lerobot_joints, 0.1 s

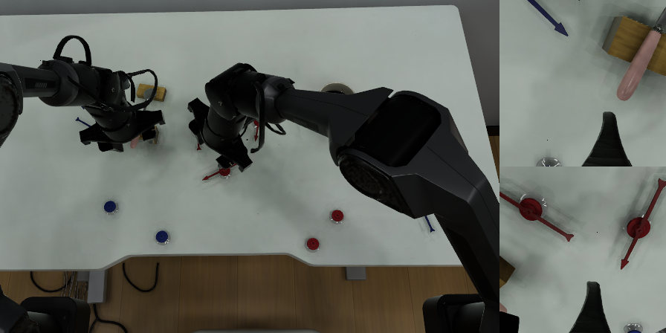R joints 44 142 -98 11 45 88, 314 67 101, 0 20 -98, -77 -63 -13, 51. L joints -13 128 -62 1 26 -28, 347 220 76, 7 -4 -100, 24 -97 6, 51. Camera -1 5 855, 35 0 -94, -2 -100 -1
{"right_j1.pos": 43.7, "right_j2.pos": 142.2, "right_j3.pos": -98.1, "right_j4.pos": 10.8, "right_j5.pos": 44.9, "right_j6.pos": 88.3, "right_grip.pos": 51, "left_j1.pos": -12.6, "left_j2.pos": 127.5, "left_j3.pos": -62.4, "left_j4.pos": 1.2, "left_j5.pos": 26.5, "left_j6.pos": -28.4, "left_grip.pos": 51}

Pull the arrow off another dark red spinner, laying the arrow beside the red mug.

{"right_j1.pos": 41.9, "right_j2.pos": 142.5, "right_j3.pos": -97.4, "right_j4.pos": 12.1, "right_j5.pos": 47.3, "right_j6.pos": 92.8, "right_grip.pos": 53, "left_j1.pos": -15.4, "left_j2.pos": 125.6, "left_j3.pos": -59.2, "left_j4.pos": 2.2, "left_j5.pos": 22.2, "left_j6.pos": -26.6, "left_grip.pos": 52}
